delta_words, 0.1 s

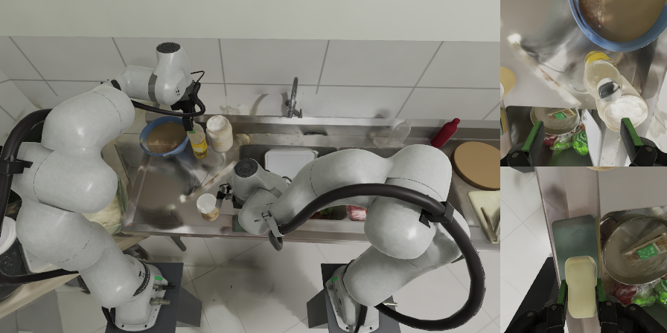R -22 1027 416, 1 100 -2, 11 2 99, 35. L -240 850 727, 1 100 1, -5 -1 100, 90. Camera 1129, -2 85 53, 100 2 0

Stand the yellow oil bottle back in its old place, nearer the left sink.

R left 14 down 19 near 3 tipaway 1 close 35 L left 13 up 1 away 20 tipnear 1 tipleft 1 open 1
